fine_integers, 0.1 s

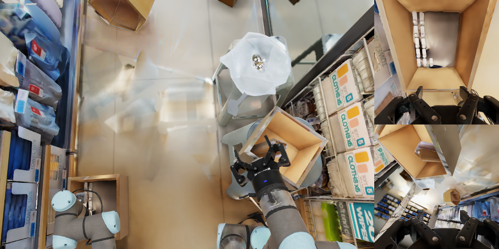R 378 -296 787, 83 -21 -52, 1 93 -36, 88. L 383 371 263, -36 13 -93, -35 -94 1, 87. Camera 329 -75 1541, 23 -10 -97, -42 -91 0
37751,-29608,78738,-1969,21384,-3991,8757,38287,37114,26327,-29736,5424,5846,8737

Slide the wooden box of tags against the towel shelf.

37749,-29606,78734,-1970,21382,-3993,8760,38296,37000,26635,-29724,5444,5872,8760
